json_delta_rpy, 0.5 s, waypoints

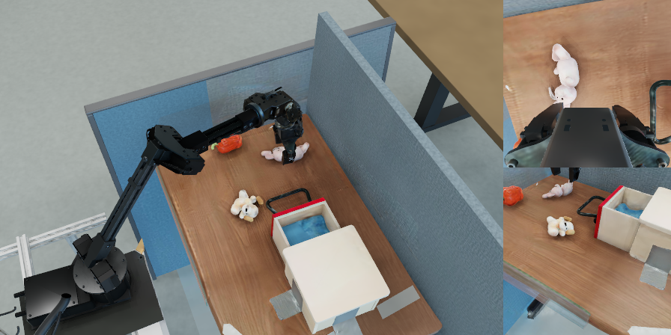R 431 158 82, 7 0 -100, -9 -100 0, 56. Camera 151 -457 962, 18 55 -82, 95 -32 0

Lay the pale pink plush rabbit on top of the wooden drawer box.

{"arm": {"position": {"x": 18.1, "y": 31.7, "z": -25.2}, "rotation": {"roll": 2.1, "pitch": 0.0, "yaw": -2.0}}}
